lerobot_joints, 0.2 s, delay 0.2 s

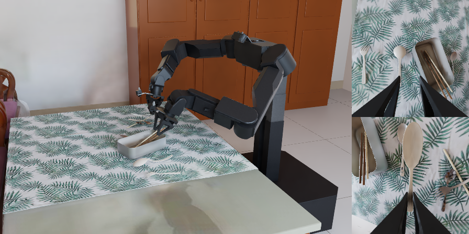R joints -79 43 98 -99 -115 -43 38, 482 -177 100, 26 26 -93, 9 -97 -24, 11. L joints 51 -29 -52 92 57 50 -69, 564 162 139, 51 -17 -84, 3 -98 21, 40. Camera 1042 1681 782, -33 -88 -34, -94 35 0
{"right_j1.pos": -79.0, "right_j2.pos": 42.8, "right_j3.pos": 98.3, "right_j4.pos": -99.3, "right_j5.pos": -115.2, "right_j6.pos": -43.4, "right_j7.pos": 37.7, "right_grip.pos": 11, "left_j1.pos": 51.4, "left_j2.pos": -28.7, "left_j3.pos": -52.3, "left_j4.pos": 91.7, "left_j5.pos": 57.1, "left_j6.pos": 50.2, "left_j7.pos": -68.6, "left_grip.pos": 40}

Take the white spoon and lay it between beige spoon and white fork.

{"right_j1.pos": -69.1, "right_j2.pos": 45.1, "right_j3.pos": 85.4, "right_j4.pos": -98.4, "right_j5.pos": -120.1, "right_j6.pos": -33.8, "right_j7.pos": 35.9, "right_grip.pos": 0, "left_j1.pos": 41.5, "left_j2.pos": -27.3, "left_j3.pos": -38.2, "left_j4.pos": 97.1, "left_j5.pos": 68.2, "left_j6.pos": 46.8, "left_j7.pos": -61.9, "left_grip.pos": 41}
